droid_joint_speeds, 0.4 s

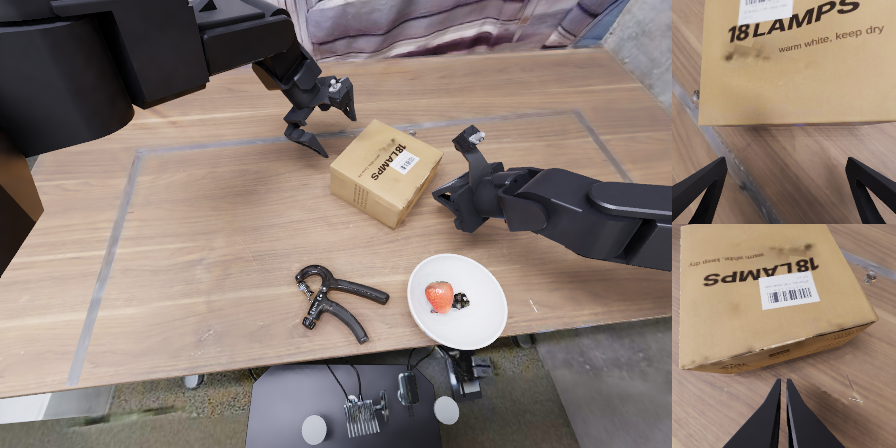R joints -55 53 93 -116 -66 -28 25, 515 -149 80, 54 45 -71, 63 -78 -1, 4. L joints 76 -12 -94 47 -8 -60 35, 653 27 82, -13 -57 -81, -77 57 -28, 91. Torso joints 20. Base. Camera 218 28 501, 49 0 -87, 1 -100 0

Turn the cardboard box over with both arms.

[0.11, -0.16, 0.03, 0.22, 0.07, 0.02, -0.11, 0.97, -0.12, 0.07, -0.02, -0.07, -0.01, 0.11, -0.08, 0.08, 0.000, 0.000, 0.000, 0.000]
